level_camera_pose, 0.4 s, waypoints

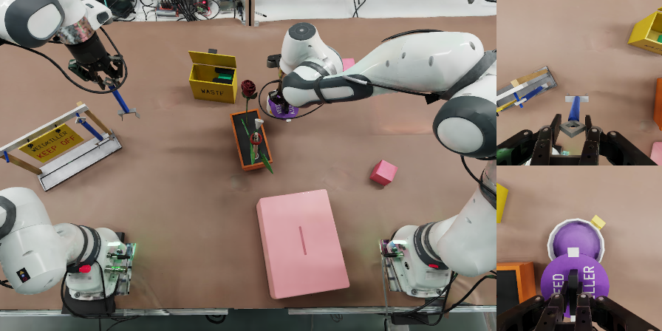R 132 938 574, -2 100 0, 98 2 22, 12. L -395 705 500, 0 100 -10, 99 2 15, 35. Camera 1045, 0 94 34, 100 0 0
R533735393498600500598502522012 L401676375500600490599502515035

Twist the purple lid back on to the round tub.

R533736395500600500598500522000 L391679363503600492598499519000
